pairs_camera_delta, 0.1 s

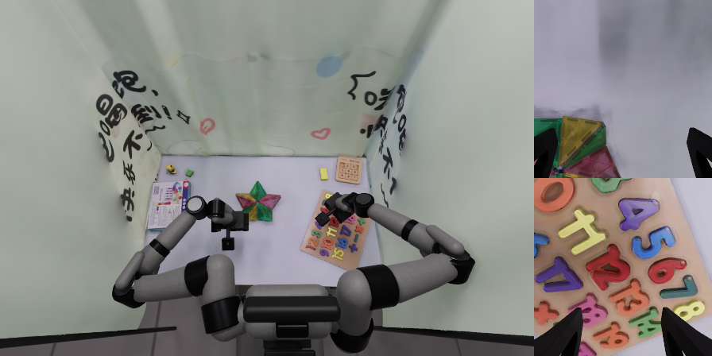R 278 146 1137, 0 44 90, -58 -73 36, 52. L -135 193 1078, 1 47 88, -100 4 0, 89. Camera 1188, -2 -45 -89

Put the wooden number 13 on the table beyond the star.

R: position x=+16 y=-5 z=+20 rotation rx=-0.8 ry=-3.9 rz=-8.7 grip=+1 | L: grip=-1
